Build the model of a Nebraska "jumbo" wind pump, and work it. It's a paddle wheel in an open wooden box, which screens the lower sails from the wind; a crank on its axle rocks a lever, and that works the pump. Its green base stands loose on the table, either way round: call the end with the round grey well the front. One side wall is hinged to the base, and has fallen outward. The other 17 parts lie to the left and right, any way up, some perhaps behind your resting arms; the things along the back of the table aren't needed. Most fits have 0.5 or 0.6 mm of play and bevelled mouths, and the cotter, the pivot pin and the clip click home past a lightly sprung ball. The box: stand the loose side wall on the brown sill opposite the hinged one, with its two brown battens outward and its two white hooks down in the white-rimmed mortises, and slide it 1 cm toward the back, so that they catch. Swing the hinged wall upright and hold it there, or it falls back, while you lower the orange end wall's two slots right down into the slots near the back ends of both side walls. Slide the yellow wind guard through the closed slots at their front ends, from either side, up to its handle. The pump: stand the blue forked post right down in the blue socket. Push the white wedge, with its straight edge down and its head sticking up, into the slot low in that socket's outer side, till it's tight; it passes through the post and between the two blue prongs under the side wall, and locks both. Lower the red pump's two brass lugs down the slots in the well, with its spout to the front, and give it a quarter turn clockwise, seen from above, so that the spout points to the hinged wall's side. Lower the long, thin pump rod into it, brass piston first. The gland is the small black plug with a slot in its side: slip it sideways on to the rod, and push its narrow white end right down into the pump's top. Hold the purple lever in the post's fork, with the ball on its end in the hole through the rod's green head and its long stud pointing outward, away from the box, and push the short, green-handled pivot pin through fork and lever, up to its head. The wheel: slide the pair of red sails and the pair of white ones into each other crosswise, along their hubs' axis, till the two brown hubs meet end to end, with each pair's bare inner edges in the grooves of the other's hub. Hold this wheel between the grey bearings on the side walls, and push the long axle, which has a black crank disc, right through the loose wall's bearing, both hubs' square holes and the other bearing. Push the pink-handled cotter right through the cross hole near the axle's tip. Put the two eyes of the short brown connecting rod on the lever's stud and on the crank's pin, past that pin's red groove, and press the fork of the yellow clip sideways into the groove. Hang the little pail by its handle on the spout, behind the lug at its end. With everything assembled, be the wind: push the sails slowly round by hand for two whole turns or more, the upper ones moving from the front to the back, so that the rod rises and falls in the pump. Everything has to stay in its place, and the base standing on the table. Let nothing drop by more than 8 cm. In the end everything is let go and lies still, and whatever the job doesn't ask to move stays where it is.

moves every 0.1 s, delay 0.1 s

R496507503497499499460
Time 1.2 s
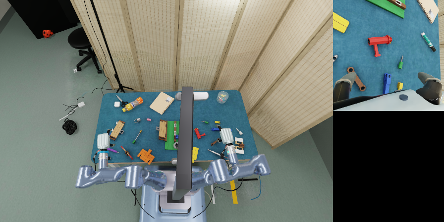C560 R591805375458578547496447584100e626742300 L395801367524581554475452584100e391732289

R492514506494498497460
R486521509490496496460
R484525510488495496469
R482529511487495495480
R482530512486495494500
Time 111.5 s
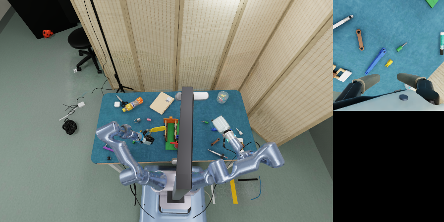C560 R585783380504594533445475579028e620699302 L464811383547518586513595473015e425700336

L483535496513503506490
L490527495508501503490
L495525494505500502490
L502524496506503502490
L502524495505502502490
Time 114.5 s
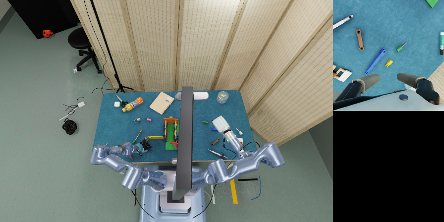C560 R585783380504594533445475579028e620699302 L460837379555504584496600497015e401740321

L510498501
L510499499
L511500499e500507499
L511499500e500508498
L509500499
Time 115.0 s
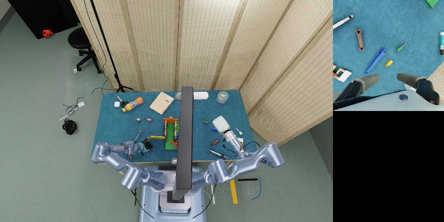C560 R585783380504594533445475579028e620699302 L463837379556505582495600497015e403739323

L507500498
L507499498
L507499498
L506499498
L504499499
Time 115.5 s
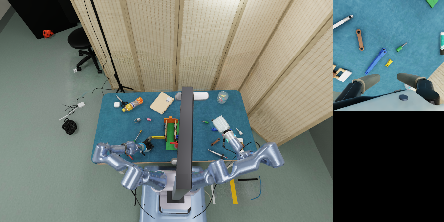C560 R585783380504594533445475579028e620699302 L464837379555505583495600497015e403741323

L504499499
L504499499
L504499499
L504499499
L504499499
L504499499
L503499499
L503499499
L502499499
L502499500
L502499500
L502499500
L502499500
L502499500
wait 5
L508500499
L516500498
L522500498
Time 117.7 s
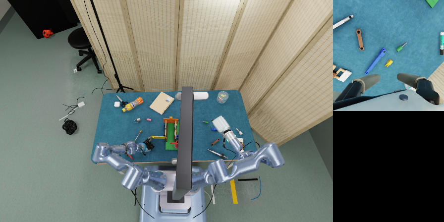C560 R585783380504594533445475579028e620699302 L468837379556505583495600497015e404742324

L521500498
L512500499
L510500500
L510500500
L511501500499499500490
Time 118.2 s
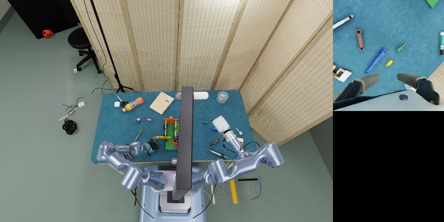C560 R585783380504594533445475579028e620699302 L475836378556505582496600497015e406746326

L506501500
L505500501
L505500501
L506500500
L506500500
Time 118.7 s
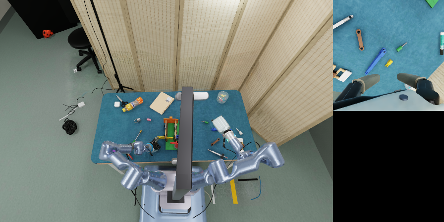C560 R585783380504594533445475579028e620699302 L479837378556506583496600496015e409748328

L506500500
L505500501
L502500501
hold
hold
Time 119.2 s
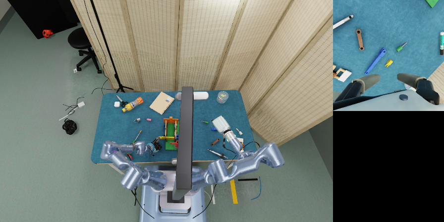C560 R585783380504594533445475579028e620699302 L481836378556506583496600496015e410749329

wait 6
L502500500
L505500500
L507501500
L507501500
L504500500
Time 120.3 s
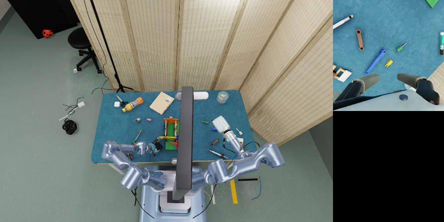C560 R585783380504594533445475579028e620699302 L484837377556506583496600496014e411750329

hold
hold
hold
L500501501500500501516
L500501500500500501516
L499500500500500500512
